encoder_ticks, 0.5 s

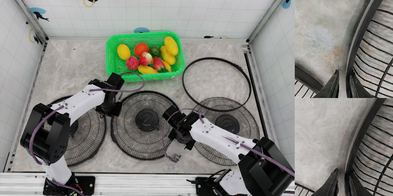R joints 43 90 48 -50 -1 -109, 178 -148 15, -2 -1 -100, 51 86 -2, 13. L joints -27 110 72 -53 0 -13, 303 157 18, 0 1 -100, -23 -97 -1, 13. Camera -1 -5 857, 42 0 -91, 1 -100 0
2536,3071,2599,1478,2041,812,13,1744,3301,2870,1443,2044,1903,13

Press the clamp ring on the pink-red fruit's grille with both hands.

2534,3065,2611,1470,2036,811,8,1741,3300,2880,1431,2050,1904,9
